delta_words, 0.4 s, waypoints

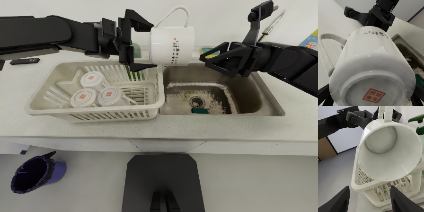R 130 173 246, -100 6 1, 3 35 94, 50. L -14 166 289, 99 11 -1, -8 71 -70, 90. Base. Camera 413, 0 86 51, 100 0 0

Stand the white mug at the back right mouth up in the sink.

R left 9 up 9 near 3 tipleft 2 L right 3 up 1 tipnear 1 ccw 1 tipright 3 close 42 B500500500
